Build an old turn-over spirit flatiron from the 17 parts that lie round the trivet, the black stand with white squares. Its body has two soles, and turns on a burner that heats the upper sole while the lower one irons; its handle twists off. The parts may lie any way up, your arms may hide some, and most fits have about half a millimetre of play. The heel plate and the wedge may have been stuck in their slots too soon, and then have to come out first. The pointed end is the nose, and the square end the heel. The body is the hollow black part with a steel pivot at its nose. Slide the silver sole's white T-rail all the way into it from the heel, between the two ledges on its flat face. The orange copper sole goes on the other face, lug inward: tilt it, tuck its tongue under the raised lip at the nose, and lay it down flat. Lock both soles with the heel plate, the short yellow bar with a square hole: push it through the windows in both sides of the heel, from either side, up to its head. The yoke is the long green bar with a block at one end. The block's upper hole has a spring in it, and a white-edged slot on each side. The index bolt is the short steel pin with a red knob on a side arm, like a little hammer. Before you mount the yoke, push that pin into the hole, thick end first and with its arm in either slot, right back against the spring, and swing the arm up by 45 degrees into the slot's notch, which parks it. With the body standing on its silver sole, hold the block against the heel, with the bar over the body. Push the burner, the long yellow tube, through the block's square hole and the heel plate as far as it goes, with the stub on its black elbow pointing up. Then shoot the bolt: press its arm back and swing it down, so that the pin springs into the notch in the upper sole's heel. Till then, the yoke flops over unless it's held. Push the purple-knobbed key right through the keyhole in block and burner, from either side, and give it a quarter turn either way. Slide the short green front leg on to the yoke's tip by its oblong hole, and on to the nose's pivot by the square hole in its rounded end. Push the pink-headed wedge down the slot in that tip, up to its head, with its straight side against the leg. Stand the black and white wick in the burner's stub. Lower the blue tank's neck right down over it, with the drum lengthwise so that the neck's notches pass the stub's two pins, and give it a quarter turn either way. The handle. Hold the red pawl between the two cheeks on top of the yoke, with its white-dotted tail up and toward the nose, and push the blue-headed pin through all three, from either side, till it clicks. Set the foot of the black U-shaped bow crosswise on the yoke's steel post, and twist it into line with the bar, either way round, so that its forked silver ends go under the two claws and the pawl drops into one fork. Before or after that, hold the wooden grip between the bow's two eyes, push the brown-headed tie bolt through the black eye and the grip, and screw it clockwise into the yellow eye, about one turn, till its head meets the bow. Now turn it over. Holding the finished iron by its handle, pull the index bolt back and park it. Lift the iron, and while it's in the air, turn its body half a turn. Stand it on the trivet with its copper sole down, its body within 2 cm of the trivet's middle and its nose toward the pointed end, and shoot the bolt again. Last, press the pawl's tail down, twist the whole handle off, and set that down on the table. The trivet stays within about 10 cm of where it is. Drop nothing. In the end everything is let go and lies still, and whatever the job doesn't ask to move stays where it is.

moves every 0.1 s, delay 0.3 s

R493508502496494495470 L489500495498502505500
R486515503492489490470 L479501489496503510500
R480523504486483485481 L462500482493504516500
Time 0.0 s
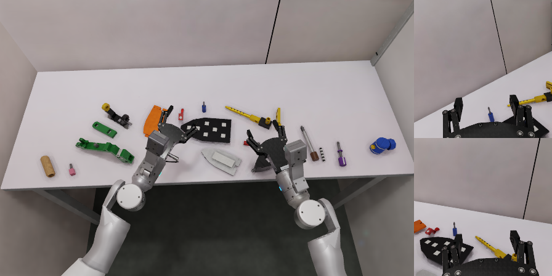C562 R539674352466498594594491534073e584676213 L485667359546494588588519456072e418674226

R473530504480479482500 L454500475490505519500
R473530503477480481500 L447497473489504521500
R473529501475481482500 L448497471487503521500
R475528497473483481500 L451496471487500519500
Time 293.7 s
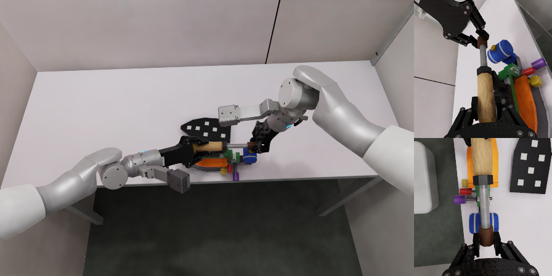C562 R532683341475597505497495600021e594601275 L502681338586532540500578437025e395617265

R484499499
R490500499
R496500500
hold
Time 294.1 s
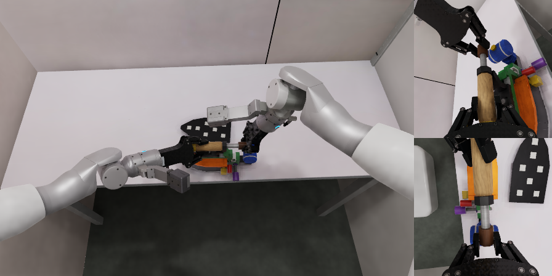C562 R525683341475597505497494600021e591601277 L502681338586532540500578437025e395617265

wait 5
R499500500508501500490
R499500500515501501490
R499500499518499501490
R499499499520499501490
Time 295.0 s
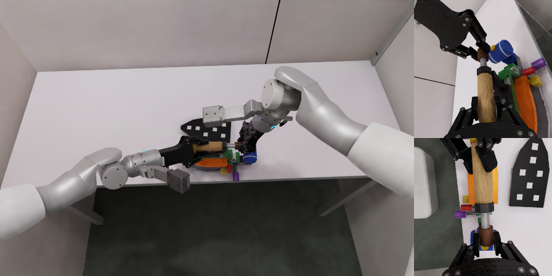C562 R523683341475597508497491600021e591602277 L501681339586532540500578437025e395617265

R499499499520500501490
R499500498520500500490
R498500499520500500490
R498500499520499501490
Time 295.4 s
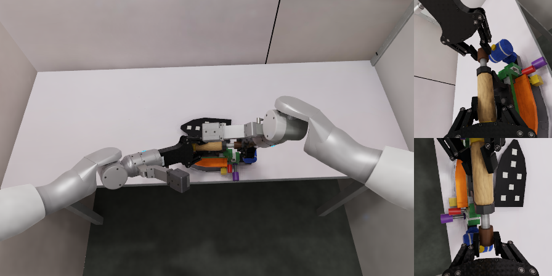C562 R523683342474591533498465594021e600605271 L501681339586532540500578437025e395617265

R499499499520499501490
R499499498520500501490
R498500498520500501490
R498500498520500501490
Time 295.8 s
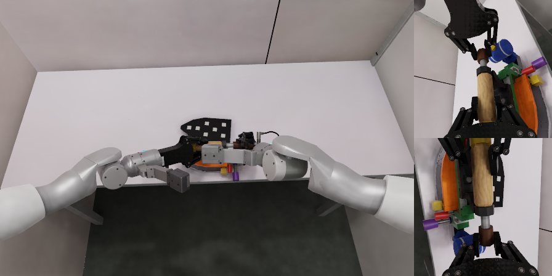C562 R522682342474577559498439579021e606611266 L501681339586532540500578437025e395617265

R498501498516500501490
R499501498512500500490
R500501498506500500490
R500501499
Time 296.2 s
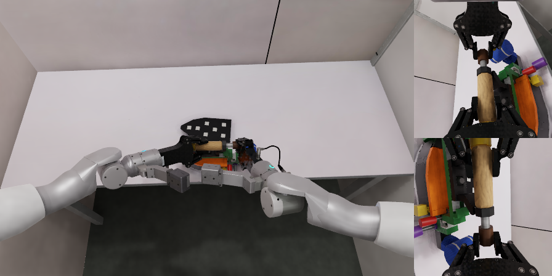C562 R522682342474556578499419558021e609619263 L501681339586532540501578437025e395617265

R499500500493499500490
R499500499487499499490
R500499500484500499490
R499500500483500499490 L499499502
